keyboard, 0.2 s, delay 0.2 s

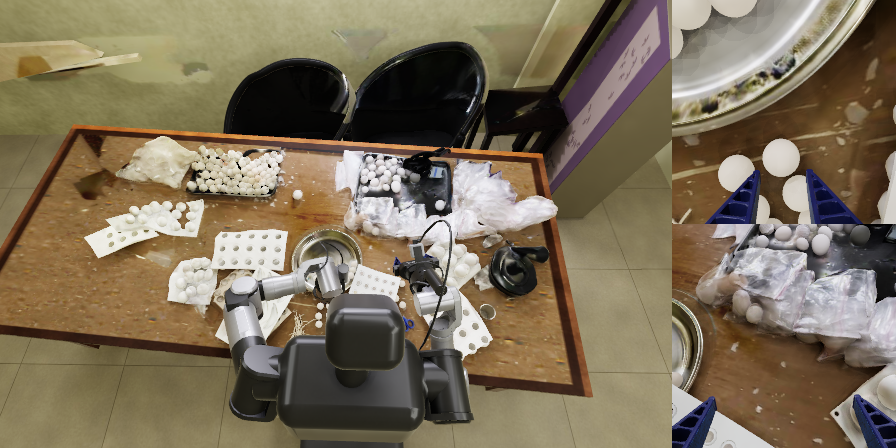R 231 1203 520, -14 58 80, 98 -2 19, 89. L -59 1386 402, 0 100 1, 93 0 -38, 31. Camera 1426, -2 88 48, 100 2 0

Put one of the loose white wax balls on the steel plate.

R> d3 f7 s6 k1 q2 l1 x21 L> a5 r10 s1 i2 e1 l1 x1
